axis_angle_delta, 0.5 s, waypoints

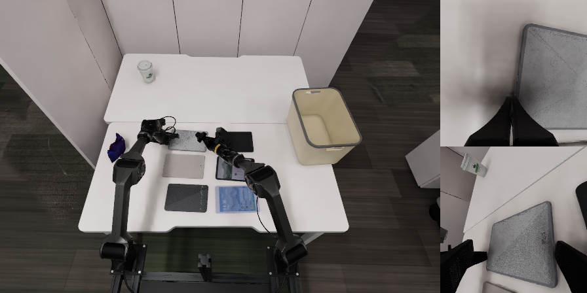R 552 29 70, 70 56 -44, 0 -61 -79, 95. L 558 227 19, 25 -14 -96, 6 -98 16, 0. Camera -152 -34 1096, 54 -1 -84, 1 -100 2

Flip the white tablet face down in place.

right position: 0.0 -1.4 1.2; rotation: 0.41 -0.44 0.80 0.4; gripper: 9.5
left position: -0.2 0.6 0.8; rotation: 0.34 0.94 -0.01 0.6
